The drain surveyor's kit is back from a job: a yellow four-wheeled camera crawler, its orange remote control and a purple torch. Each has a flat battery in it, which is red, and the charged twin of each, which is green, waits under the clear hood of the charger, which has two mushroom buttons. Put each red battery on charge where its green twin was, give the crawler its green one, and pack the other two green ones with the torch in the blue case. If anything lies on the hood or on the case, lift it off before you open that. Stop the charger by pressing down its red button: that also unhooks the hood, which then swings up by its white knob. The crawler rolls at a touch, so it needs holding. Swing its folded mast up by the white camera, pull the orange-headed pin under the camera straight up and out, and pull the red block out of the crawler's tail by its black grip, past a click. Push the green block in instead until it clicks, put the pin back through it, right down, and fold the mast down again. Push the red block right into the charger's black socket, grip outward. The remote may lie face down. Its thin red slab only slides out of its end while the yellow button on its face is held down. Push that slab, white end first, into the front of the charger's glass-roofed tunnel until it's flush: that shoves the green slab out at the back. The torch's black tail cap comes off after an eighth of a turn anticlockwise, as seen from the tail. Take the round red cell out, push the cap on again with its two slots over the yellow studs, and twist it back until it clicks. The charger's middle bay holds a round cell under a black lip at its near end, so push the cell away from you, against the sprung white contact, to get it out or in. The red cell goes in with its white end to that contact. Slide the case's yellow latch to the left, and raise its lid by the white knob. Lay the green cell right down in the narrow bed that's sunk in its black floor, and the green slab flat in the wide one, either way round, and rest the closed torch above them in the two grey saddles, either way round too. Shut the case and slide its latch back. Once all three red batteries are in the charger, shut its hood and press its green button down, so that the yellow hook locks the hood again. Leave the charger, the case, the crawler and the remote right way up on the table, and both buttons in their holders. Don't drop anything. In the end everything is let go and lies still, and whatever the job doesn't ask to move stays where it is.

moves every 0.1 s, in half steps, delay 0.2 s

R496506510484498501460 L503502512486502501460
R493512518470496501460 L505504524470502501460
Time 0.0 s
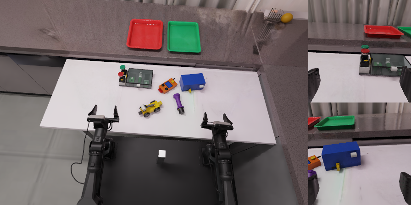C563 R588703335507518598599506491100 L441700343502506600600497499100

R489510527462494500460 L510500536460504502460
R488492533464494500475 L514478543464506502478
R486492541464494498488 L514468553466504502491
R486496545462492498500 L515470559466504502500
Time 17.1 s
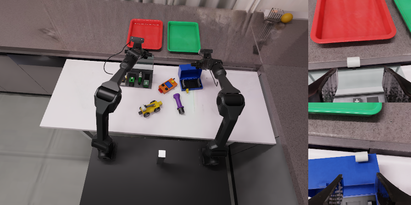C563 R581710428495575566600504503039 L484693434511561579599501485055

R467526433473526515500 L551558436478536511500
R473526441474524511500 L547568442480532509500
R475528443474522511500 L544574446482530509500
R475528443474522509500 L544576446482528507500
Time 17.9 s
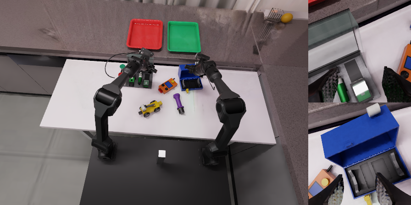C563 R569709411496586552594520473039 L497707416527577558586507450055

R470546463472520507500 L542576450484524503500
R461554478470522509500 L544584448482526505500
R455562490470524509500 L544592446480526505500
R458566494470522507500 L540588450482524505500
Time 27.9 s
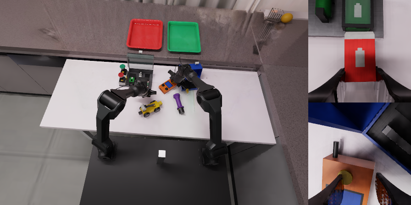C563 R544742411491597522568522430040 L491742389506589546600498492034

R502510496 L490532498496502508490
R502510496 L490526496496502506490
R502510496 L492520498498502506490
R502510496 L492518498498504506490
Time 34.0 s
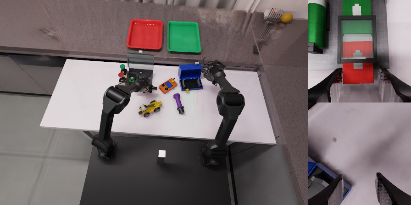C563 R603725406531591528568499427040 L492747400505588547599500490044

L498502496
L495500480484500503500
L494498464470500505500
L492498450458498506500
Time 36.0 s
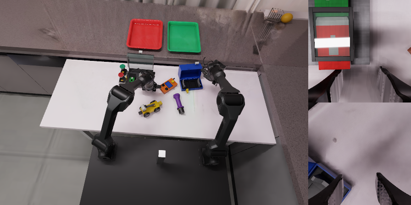C563 R603725407531591528568499427040 L498747399502597526600501490044

L496488500494500500500
L496490504494500500500
L498490506494498500500
L498490504
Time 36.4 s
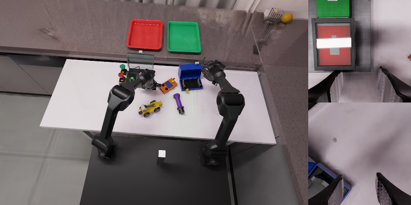C563 R603725407531591528568499427040 L498746401501597526599501490044

L498490502
L498490502
L498490502
L498490502
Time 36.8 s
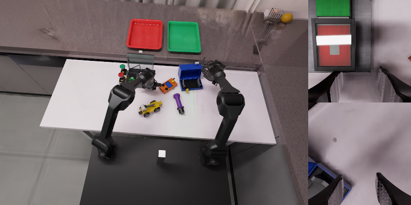C563 R603725407531591528568499427040 L498746401500597523600502491044

L498490502
L498490502
L498492502
L498492502
L498492502
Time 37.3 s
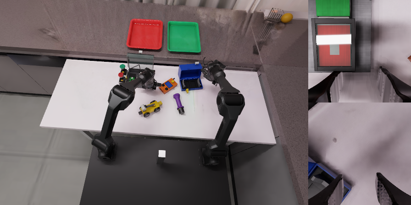C563 R603725407531591528568499427040 L498746401501597523600501491044

L500494502
L500494502
L500496502
L500496502
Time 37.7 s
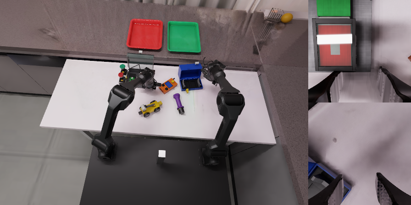C563 R603725407531591528568499427040 L498746401501597522600501491044

L500496502
L500496502
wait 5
L500476490
L499454478
L492438498514500497500
L485438521524500497500
L480462543530500499500
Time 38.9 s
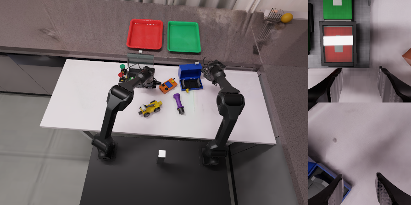C563 R603725407531591528568499427040 L498740401503597526600500491044

L481482559534498498500
L483516565534498498500
L489538563530498499500
L493548554526500499500
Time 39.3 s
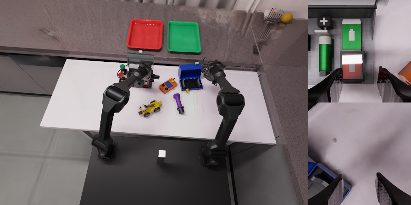C563 R603725407531591528568499427040 L494730410505590544600500491044

L497550532514500499500
L502542510
L508534498
L510530492
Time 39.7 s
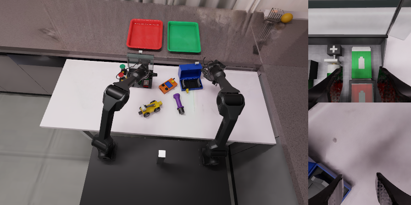C563 R603725407531591528568499427040 L492732420505582557600500491044

L510530492
L510540500
L512550505
L510548510
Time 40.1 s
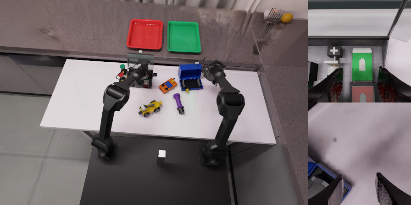C563 R603725407531591528568499427040 L492733420505581558600500492044

L511536514
L509526514
L509522512
L508518510
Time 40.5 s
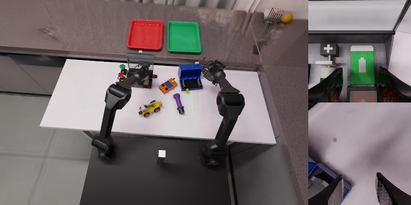C563 R603725407531591528568499427040 L492740422504583556600501491044

L508518510
L508520510
L508520508
L508516504
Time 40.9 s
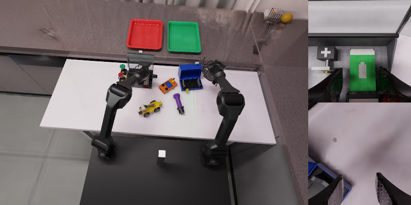C563 R603725407531591528568499427040 L492742423504582556600501492044

L508510502
L508506502
L508504502
L508504502
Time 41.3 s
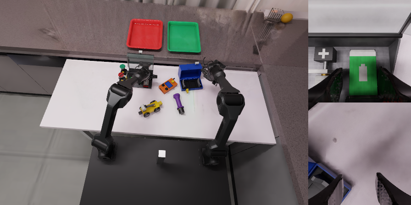C563 R603725407531591528568499427040 L492744424504583556600501491044

L506506500
L506506500
L506504498
L504502498
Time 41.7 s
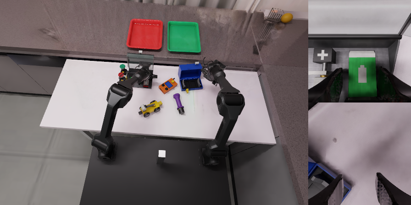C563 R603725407531591528568499427040 L493744424504582556600501491044

hold
hold
L504500498500502500460
L506500498500502502460
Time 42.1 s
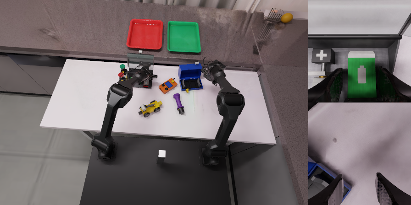C563 R603725407531591528568499427040 L493744425505582557600500491044

L506500498500502502467
L506500498500500502467
L504500498498500500467
L504502498
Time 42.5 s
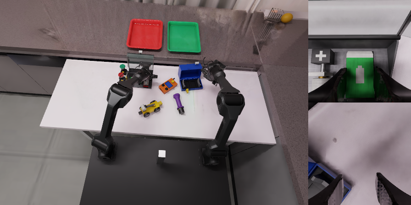C563 R603725407531591528568499427040 L493744425505582557600500491034

L500496500
L498490504
L496474504
L498458502
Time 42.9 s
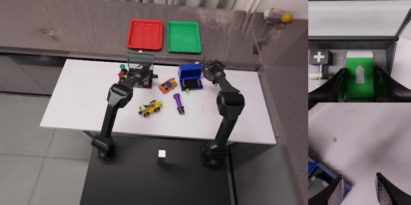C563 R603725407531591528568499427040 L494744425505582557600500491034

L498450500
L498440500
L498450500
L498464500
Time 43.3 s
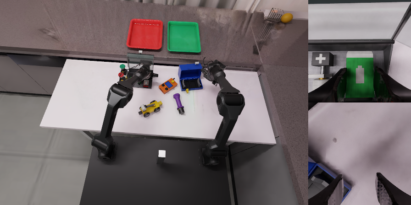C563 R603725407531591528568499427040 L494741425504583555600501491034

L497466472
L495462444
L496466448
L518468447504506498490
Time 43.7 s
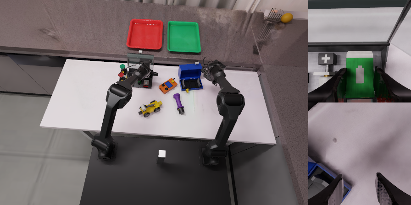C563 R603725407531591528568499427040 L493737423504583555600501491034

L533470442504510498490
L534476446504510500490
L550480454504516500490
L562482459502520500490
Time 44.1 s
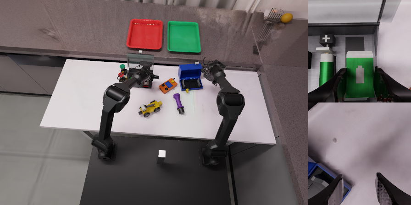C563 R603725407531591528568499427040 L495732414506583555599501489034

L574486459502522500490
L580486456500524500490
L580486456500524498490
L580484460500524498490
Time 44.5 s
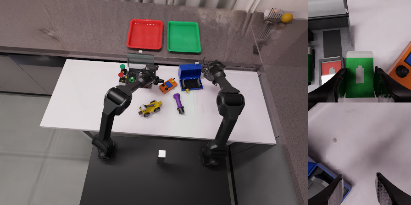C563 R603725407531591528568499427040 L504730408510583555598501480034

L578486458500522500490
L578486458500522500490
L578492456500522502490
L578496456498522502490
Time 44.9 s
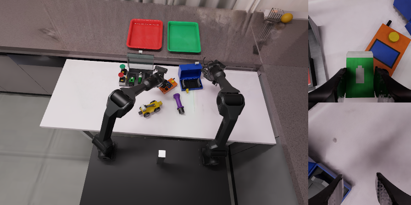C563 R603725407531591528568499427040 L519728401520582554594500466034

L578498456498524502490
L576496456498524502490
L576494456498524502490
L578492456498522500490
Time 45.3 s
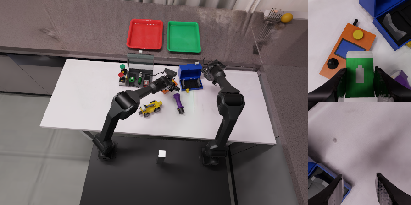C563 R603725407531591528568499427040 L532726394526582551589500454034

L578492456498522500490
L580496456498522500490
L580500456500522500490
L578502456500522500490
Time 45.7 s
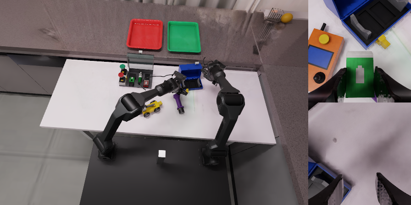C563 R603725407531591528568499427040 L545726388532582547582500443034

L576512456500518500490
L574522459500514500490
L570528461498512500490
L568534463500510498490
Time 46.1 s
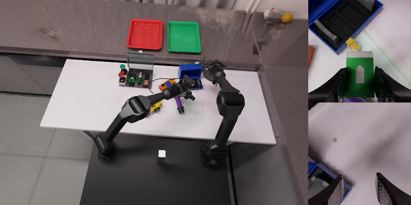C563 R603725407531591528568499427040 L558728382537582543575501434034

L563532467500508498490
L557528471500506498490
L543516480
L524500489
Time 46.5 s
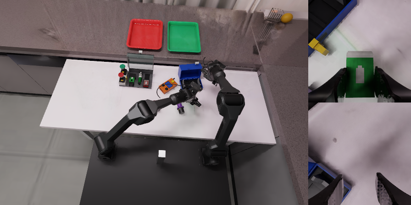C563 R603725407531591528568499427040 L569737376539583540571501430034

L510488498
L504480502
L504478502
L504492502
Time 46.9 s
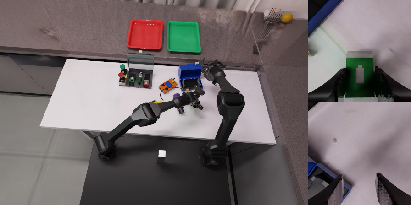C563 R603725407531591528568499427040 L573741373539583539570501429034

L504504502
L504510502
L504516500
L504516500
